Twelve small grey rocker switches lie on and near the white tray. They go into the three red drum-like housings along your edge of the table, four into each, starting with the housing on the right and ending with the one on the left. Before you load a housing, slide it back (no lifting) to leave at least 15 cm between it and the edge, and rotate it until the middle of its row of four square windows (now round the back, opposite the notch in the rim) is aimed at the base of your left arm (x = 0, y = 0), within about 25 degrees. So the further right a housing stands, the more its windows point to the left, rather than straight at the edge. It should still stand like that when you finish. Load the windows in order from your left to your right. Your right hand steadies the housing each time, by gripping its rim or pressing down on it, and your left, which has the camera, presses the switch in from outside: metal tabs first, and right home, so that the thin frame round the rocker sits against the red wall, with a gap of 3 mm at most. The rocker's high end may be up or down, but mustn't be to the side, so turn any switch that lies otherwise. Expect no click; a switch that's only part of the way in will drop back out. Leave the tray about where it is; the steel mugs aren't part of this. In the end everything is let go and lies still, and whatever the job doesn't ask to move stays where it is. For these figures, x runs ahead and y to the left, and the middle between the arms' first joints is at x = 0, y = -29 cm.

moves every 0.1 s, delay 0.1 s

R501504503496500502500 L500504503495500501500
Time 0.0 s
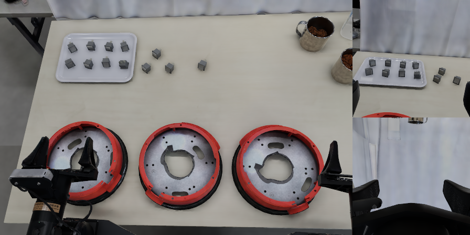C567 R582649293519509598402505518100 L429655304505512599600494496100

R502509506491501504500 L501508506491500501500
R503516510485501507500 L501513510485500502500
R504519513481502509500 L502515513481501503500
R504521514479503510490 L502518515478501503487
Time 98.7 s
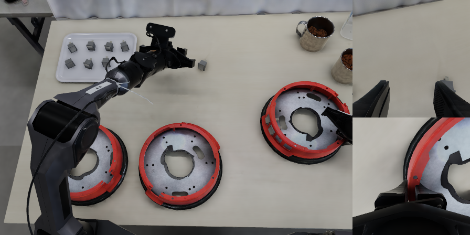C567 R597700313501600497426503567009 L486687384535563569592491462043

R498505501 L467501512500490500500
R498505501 L463502513500488499500
R498505501 L472501510500491499500
R498505501 L470501510501490499500
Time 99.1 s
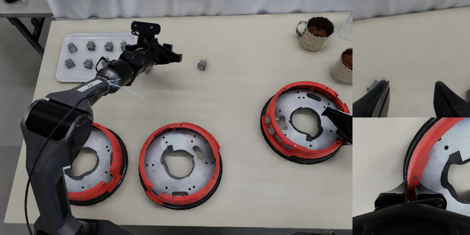C567 R597700313501600497426503567009 L475688388527563573596491472043

R498505501 L466501509501490499500
R498505501 L461501510501488499500
R498505501 L470501507501491499500
R498505501 L468501507501491500500
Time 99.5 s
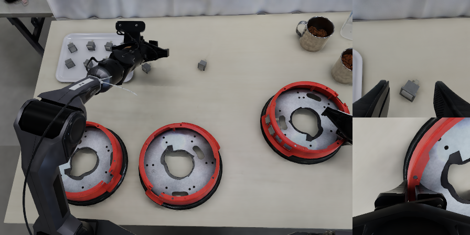C567 R597700313501600497426503567009 L464688391518563576598491485043

R498505501 L465501506501491500500
R498505501 L460501507501489500500
R498505501 L470501505501492500500
R498505501 L468501504501491501500
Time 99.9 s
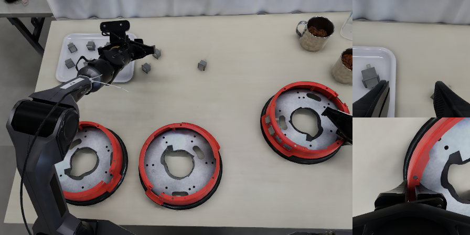C567 R597700313501600497426503567009 L452688392509562578600491496043

R498505501 L465502502500490501500
R498505501 L460502502500489502500
R498505501 L470502501500491501500
R498505501 L468503500500491501500
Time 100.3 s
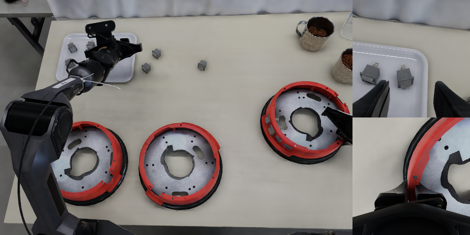C567 R597700313501600497426503567009 L440689393499562579600493507043

R498505501 L465504498499490501500
R498505501 L460505496499489501500
R498505501 L469504497499491501500
R498505501 L468505496499491501500
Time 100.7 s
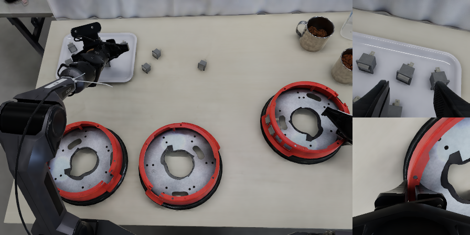C567 R597700313501600497426503567009 L428690391489562577598495519043

R498505501 L466506494498490502500
R498505501 L461507492497489502500
R498505501 L470506494498491501500
R498505501 L471507492498491501500
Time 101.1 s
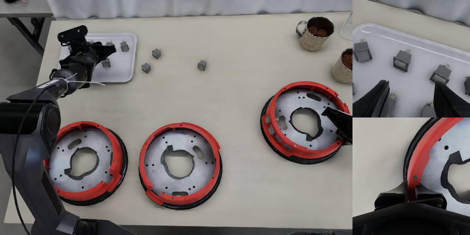C567 R597700313501600497426503567009 L417692389479564574595497530043

R498505501 L473508491498492501500
R498505501 L474508491498492501500
R498505501 L477508492498493501500
R498505501 L480507494498494501500
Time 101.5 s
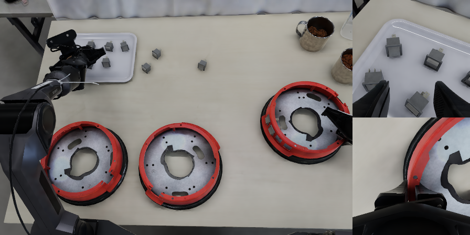C567 R597700313501600497426503567009 L409693386471565571592499539043

R498505501 L487506496499496501500
R498505501 L492508496
R498505501 L495511496498499500500
R498505501 L495512497
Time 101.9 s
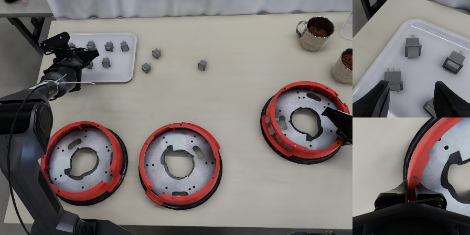C567 R597700313501600497426503567009 L405694384468565569590500543043

R498505501 L496513498498499500500
R498505501 L496514497
R498505501 L496516497498499500500
R498505501 L497515497
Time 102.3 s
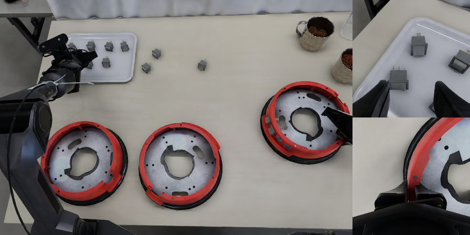C567 R597700313501600497426503567009 L403696384467565568590500544043

R498505501 L498512498
R498505501 L500510499
R498505501 L500509499
R498505501 L500509499
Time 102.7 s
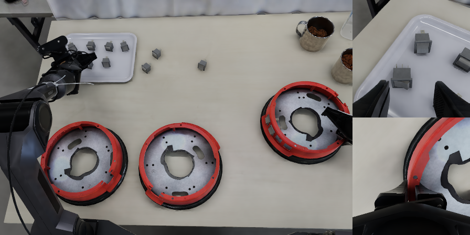C567 R597700313501600497426503567009 L403697383466565568590500544043

R498505501 L500508499
R498505501 L501507499
R498505501 L501505500
R498505501 L501502500
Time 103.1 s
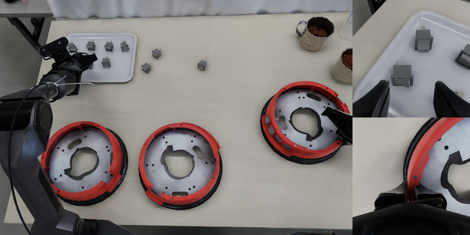C567 R597700313501600497426503567009 L403699383466566567590500544043

R498505501
R498505501
R498505501
R498505501
R498505501
R498505501 L494506503500499499500
R498505501 L490511506500498498500
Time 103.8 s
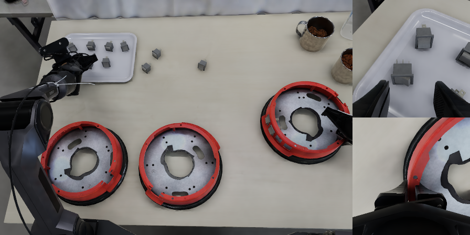C567 R597700313501600497426503567009 L402699383466566567590501544043

R498505501 L488513508501498498500
R498505501 L492509506
R498505501 L496507506
R498505501 L498507507
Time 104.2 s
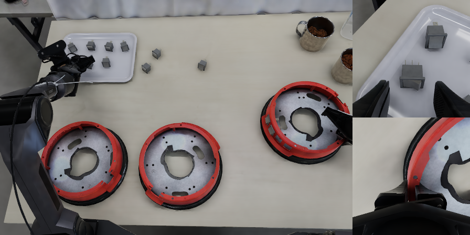C567 R597700313501600497426503567009 L399703384465566566589500546043

R498505501 L499508507
R498505501 L499508506
R498505501 L499505505
R498505501 L499505505
